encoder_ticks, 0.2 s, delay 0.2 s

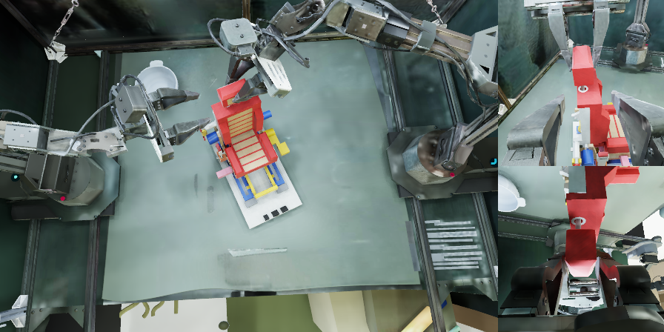R joints -24 8 -11 35 61 -51, 99 38 295, -27 66 -70, -94 -35 3, 27. L joints -5 -33 51 101 27 -106, 70 105 291, 37 -91 -19, -93 -38 -1, 51. Camera -204 20 861, 26 -1 -97, -6 -100 -1
1773,2136,1927,2445,2745,1470,27,1991,1667,2632,3192,2354,838,51

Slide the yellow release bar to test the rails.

1778,2141,1920,2433,2756,1484,50,1992,1694,2631,3195,2360,841,52
